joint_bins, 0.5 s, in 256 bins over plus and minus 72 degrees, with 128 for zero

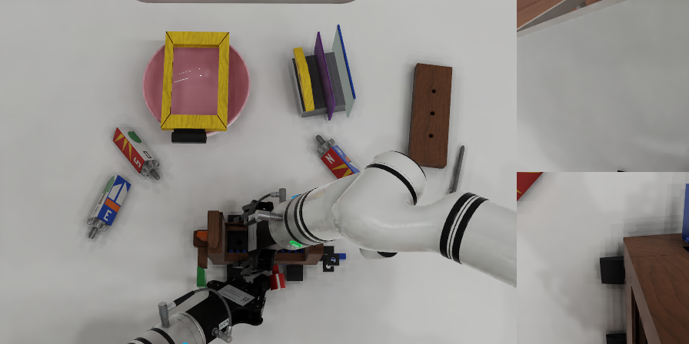R joints 61 106 -151 -57 -95 -42 -41, 319 25 46, 1 42 -91, -100 0 -1, 52. L joints -1 -110 150 73 -36 1 160, 266 0 28, 49 -64 -59, 41 76 -50, 0. Camera 165 5 950, 27 0 -96, 0 -100 0

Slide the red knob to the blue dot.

128 128 128 128 128 128 128 42 130 123 125 127 130 125 130 0
